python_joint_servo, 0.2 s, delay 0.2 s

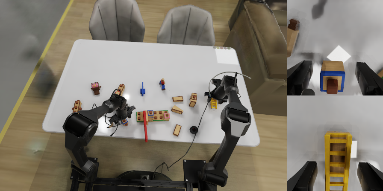R joints -13 127 -101 0 64 -3, 437 -384 29, 2 0 -100, -10 -100 0, 51. L joints -25 108 -62 1 50 -69, 279 156 25, 0 -1 -100, 62 -78 1, 55. Camera -101 13 960, 51 4 -86, 7 -100 0
right.servo_j([-0.220, 2.209, -1.769, -0.002, 1.115, -0.058])
right.gripper.move(0.051)
left.servo_j([-0.444, 1.882, -1.086, 0.016, 0.879, -1.200])
left.gripper.move(0.055)

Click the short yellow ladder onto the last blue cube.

right.servo_j([-0.222, 2.231, -1.774, 0.000, 1.119, -0.061])
right.gripper.move(0.000)
left.servo_j([-0.449, 1.890, -1.065, 0.014, 0.852, -1.202])
left.gripper.move(0.000)
